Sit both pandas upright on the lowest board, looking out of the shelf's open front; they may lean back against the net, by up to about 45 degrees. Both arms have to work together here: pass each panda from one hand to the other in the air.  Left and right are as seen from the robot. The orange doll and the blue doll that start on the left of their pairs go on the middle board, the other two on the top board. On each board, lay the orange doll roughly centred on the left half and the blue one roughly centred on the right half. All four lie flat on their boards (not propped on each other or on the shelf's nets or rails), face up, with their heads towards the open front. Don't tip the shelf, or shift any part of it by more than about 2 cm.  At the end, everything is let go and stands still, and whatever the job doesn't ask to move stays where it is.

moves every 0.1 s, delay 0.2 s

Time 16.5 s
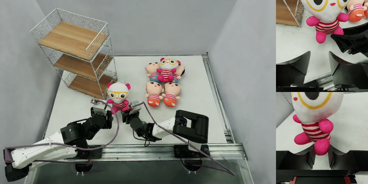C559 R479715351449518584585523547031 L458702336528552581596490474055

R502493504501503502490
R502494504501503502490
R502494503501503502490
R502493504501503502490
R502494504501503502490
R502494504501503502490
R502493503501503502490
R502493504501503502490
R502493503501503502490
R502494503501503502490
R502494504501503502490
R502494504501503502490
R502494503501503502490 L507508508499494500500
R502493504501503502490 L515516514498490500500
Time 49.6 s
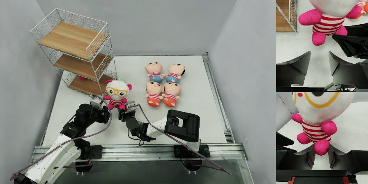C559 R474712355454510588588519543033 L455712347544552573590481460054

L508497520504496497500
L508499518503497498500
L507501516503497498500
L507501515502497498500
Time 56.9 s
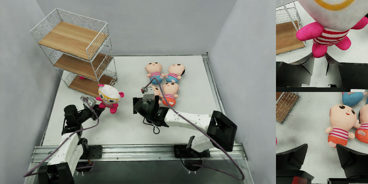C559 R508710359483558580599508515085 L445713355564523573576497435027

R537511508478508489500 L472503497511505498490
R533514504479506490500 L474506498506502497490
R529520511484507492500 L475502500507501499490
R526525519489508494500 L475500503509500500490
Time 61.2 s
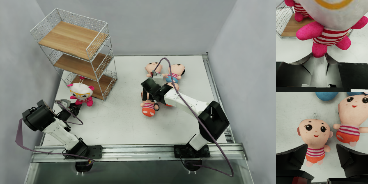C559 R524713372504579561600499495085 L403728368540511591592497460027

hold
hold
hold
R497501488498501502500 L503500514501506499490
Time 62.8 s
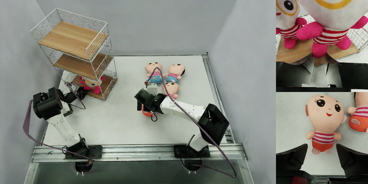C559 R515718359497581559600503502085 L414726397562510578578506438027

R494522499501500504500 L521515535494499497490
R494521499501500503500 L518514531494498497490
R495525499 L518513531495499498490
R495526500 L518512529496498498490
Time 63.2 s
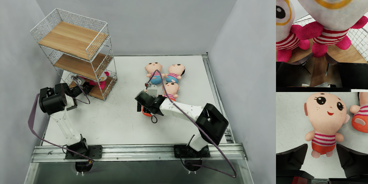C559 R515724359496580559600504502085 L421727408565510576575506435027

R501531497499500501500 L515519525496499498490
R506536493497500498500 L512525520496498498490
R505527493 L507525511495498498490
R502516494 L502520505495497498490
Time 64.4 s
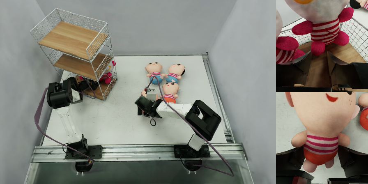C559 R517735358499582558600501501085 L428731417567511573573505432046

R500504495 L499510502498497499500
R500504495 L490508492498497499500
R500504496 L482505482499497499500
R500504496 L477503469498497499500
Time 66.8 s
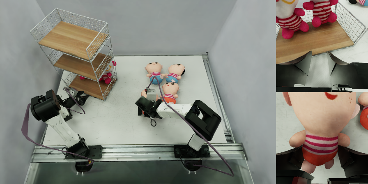C559 R517736358499582558600501501085 L411729387558511581581504441046

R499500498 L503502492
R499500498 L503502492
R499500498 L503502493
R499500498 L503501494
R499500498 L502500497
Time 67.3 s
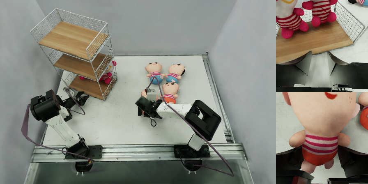C559 R517736358499582558600501501085 L411729385558512581581503441046

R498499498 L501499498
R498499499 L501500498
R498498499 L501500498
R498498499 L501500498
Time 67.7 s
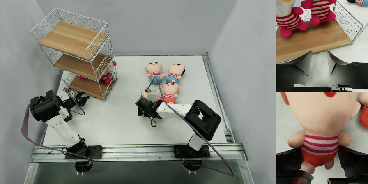C559 R517736358499582557600501501085 L411729385558512580581503441046

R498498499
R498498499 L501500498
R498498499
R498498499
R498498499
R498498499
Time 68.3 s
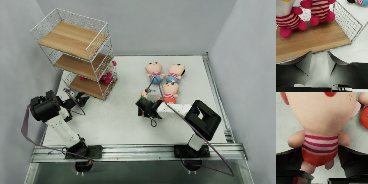C559 R517736358499582557600501501085 L412729385559512580581502441046

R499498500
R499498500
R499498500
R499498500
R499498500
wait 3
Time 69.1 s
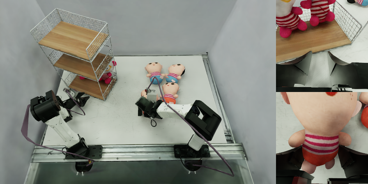C559 R517736357498582557600502501085 L412729385559512580581502441046

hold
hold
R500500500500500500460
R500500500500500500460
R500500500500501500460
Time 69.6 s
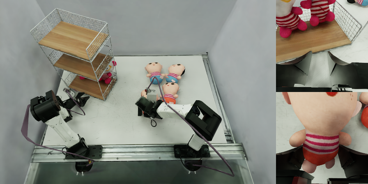C559 R517736357498582557600502501075 L412729385559512580581502441046

R500500500500500500460
R501500500500500500460
R501500500500500500460
R501488497 L507491493501499506500
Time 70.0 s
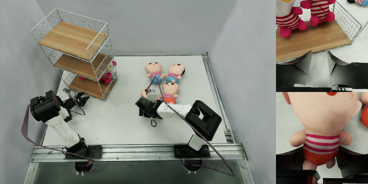C559 R517736357498582557600502501070 L412729385559512580581502441046

R501475494 L514482486501498512500
R500461493500498500490 L517478482501498516500
R497452494500496500490 L515480486501497517500
R494450497501495500490 L513494487498497514500
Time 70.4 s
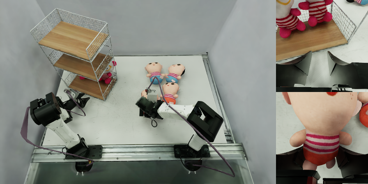C559 R518732355497582557600502502070 L415723381557514581580511441046

R492455500500488499490 L514504482494496514500
R491461501498481496490 L517503478493496516500
R490468505498474495490 L519493477496498519500
R487471508498471496490 L520488477498499520500
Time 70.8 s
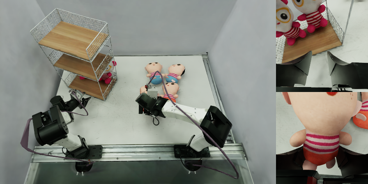C559 R515719355492581558600505507070 L419717377554519582578524442046

R488474511499470498490 L519489476499500519500
R487475512500469499490 L519493474498501518500
R488480510501476500490 L512504480495500513500
R486480510502475500490 L511502481496501513500
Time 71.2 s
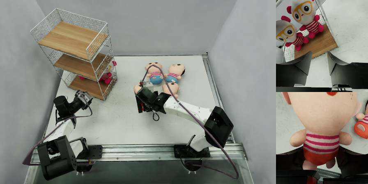C559 R512712356480583551595504530070 L427706371552523582569545443046

R485480511502474501490 L512497481498502514500
R487482511502479501490 L509495486499501512500
R486482513503477502490 L511481486504503514540
R485485512503474502490 L510477486505503515540
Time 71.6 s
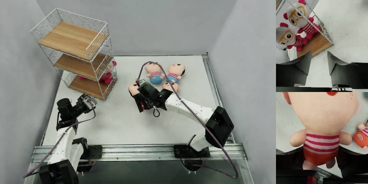C559 R509707357468583545585505552070 L434703363553529580558556441046

R483485513503471502490 L512475483506505518529
R482485515503469503490 L514474480507507519500
R480487514503468503490 L513476479507508520500
R481490512503467503490 L511481480505507520500
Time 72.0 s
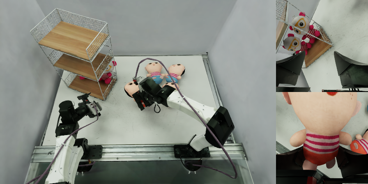C559 R507704359459582539574506566070 L439696358555529578547567442086

R480492509503467504490 L510485481504508520500
R480492508503466505490 L509484481504509519500
R479492507504466506490 L506482482504509519500
R479492506504466507490 L505480483505510519500
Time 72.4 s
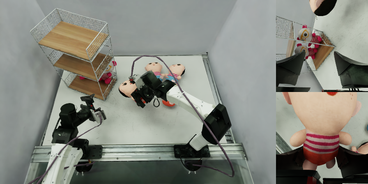C559 R503701361447580528554506584070 L445689350560533573526579444086

R480492504505467508490 L505480484504512518500
R480493502505467509490 L506480484504513518500
R481493501506467510490 L506481485504514517500
R481493500506467510490 L508482486503515517500
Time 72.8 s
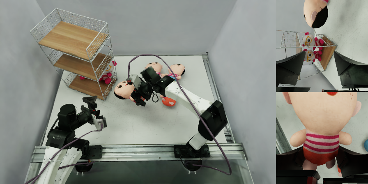C559 R499699362437577513526505596070 L448682343563539567503585447086

R481494499506467511490 L508483487502516517500
R481494498506468512490 L507482487502516517500
R482495497506468513490 L507482488502517516500
R483495496506468514490 L508483488502518515500
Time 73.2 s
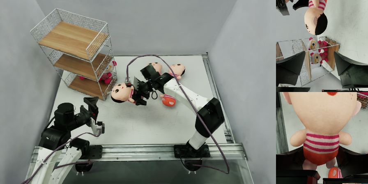C559 R495698361430572498499501600070 L450676338566547559482586452086

R483495495506469515490 L508482494503516514500
R484495494505471515490 L507482499503513513500
R486495494503476513490 L506486503502509510500
R488495495502480512490 L508493504501507507500
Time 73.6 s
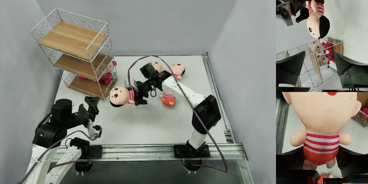C559 R492698360427567486476495597070 L451670336567553552466584458086

R490495496501484511490 L509499506500504504500
R491495496500487510490 L510501507499503503500
R492496497499488509490 L510501509499502502500
R492496498499489508490 L509502512
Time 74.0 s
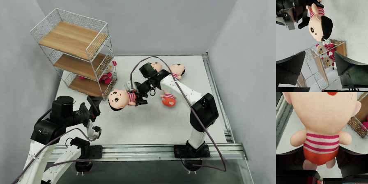C559 R490698358425562476461488591070 L454669335569556546457583463086

R492497498498489508490 L510502513499500501500
R492497498498490508490 L510502513
R493498498497492507490 L508503513
R494497499497494507490 L505503513498497501500
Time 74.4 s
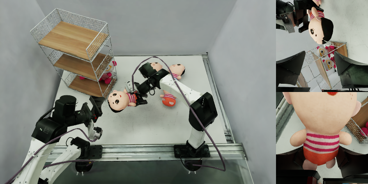C559 R489697358425560472455485588070 L456669335570557544455582465086

R495497500497496506490 L503502512498497501500
R495497501496496506490 L503501511498497500500
R495497501496497505490 L503501510498497500500
R495497501496497505490 L503500510
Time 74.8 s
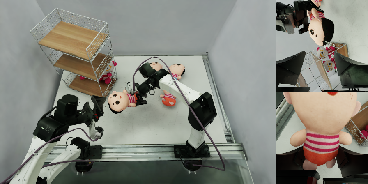C559 R489697357425559470452484586070 L458669335570558543454582465086

R495498501496497505490 L503500510
R495498501496497505490 L502500510
R495498501496497505490 L502500510
R495498501496497505490 L503500510
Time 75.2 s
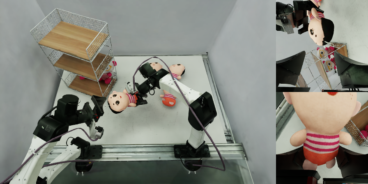C559 R489697357425559470452483586070 L458670335570558543455582464086

R495498501496497505490 L503500510
R496498500496497504490 L503500510
R497497499497498503490 L503500510
R498496498498498502490 L503500510
R499496497 L502499509
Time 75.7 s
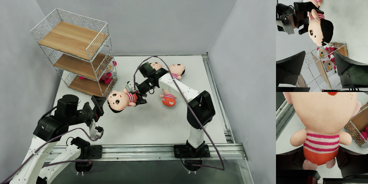C559 R488698358424556467451484586070 L458670336569558543455581464086

R499497498 L501498506
R499499498 L500496502
R499499498 L500496500
R499499498 L500496500
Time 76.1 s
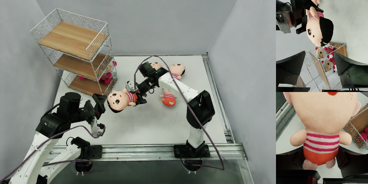C559 R488697358424555467451484586070 L458671338568559543455580461086

R499499498 L500496500
L500496499
L500496499
L500496499
L500496499
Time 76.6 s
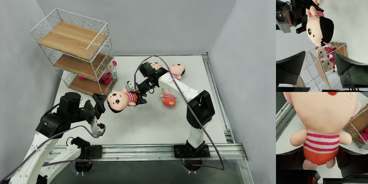C559 R488697358424555466451484586070 L458670338568559544455580461086

L500496499
L500496499
L509506506502501498500
L517515512502501496500
L516516511502501496500
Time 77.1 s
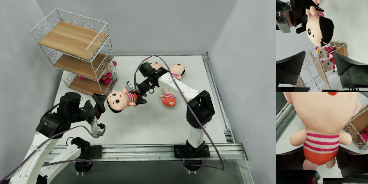C559 R488697357424555466451485586070 L458670338568558544456581461086

L517514513502500497500
L517506515503499497500
L518507515503499497500
L513506511
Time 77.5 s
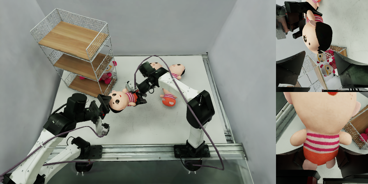C559 R488697357424555466451485586070 L463677341570557542456582462086

L510504510502498498500
L509501509503498498500
L509503508
L508504507
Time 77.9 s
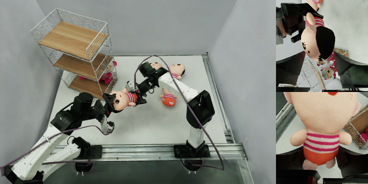C559 R488697357424555466451485586070 L467679344571556543457582462086

L507505507
L507504506
L507504505
L506504504
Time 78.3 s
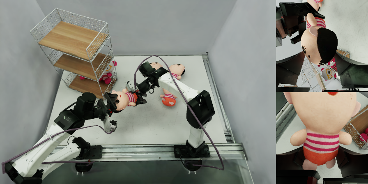C559 R488697357424555466451485586070 L470681346570556543457582463086

L503504503
L501503502
L501502501
hold
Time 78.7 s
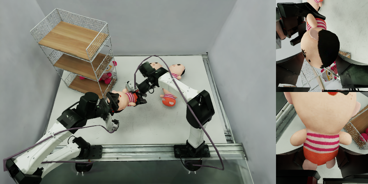C559 R488697357424555465451485586070 L471682347570556544458583463086

L501501500500501500460
L501501500500500500460
L501501500500500500460
L501501499500501500460
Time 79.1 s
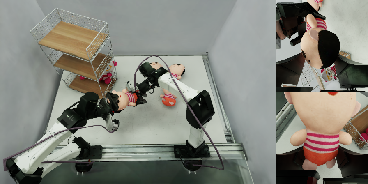C559 R488697357424555465451485586070 L471682347570556544458582463078

L500501500500500500460
L500501499500500500460
hold
hold
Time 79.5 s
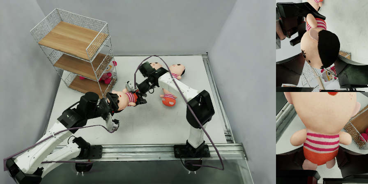C559 R488697357424555465451485586070 L471682347570556544458582462078

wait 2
R500499501501500500516
R500499501501500500516
R500499501501500500516
hold
L500497501
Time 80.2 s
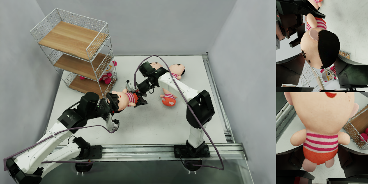C559 R488697358424555466451485586085 L471683347570557544457582462078

L500497500
L500497500
R507497502 L500497500
R512492505 L500497500
R523485508 L500497500
R533478512 L500498500
R534480510 L501498500
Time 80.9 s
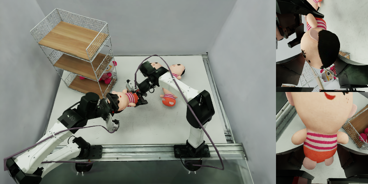C559 R489695358424555466450484585085 L471683347570557544457582462078

R529485504
R527492500495502497500 L486497495498496502490
R528495500493506494500 L472495490497492504490
R529495504493509493500 L462493487496489505490
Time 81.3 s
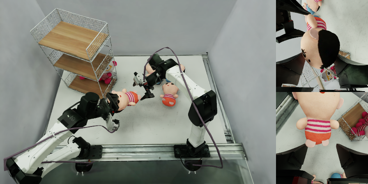C559 R498687365422555470453480586085 L471683347570557544457582462077

R528495508494514492500 L456487485496486505490
R526497508494517491500 L453485485496484505490
R523498506495518490500 L456488485496485506490
R522498506496520489500 L454490484496485506490
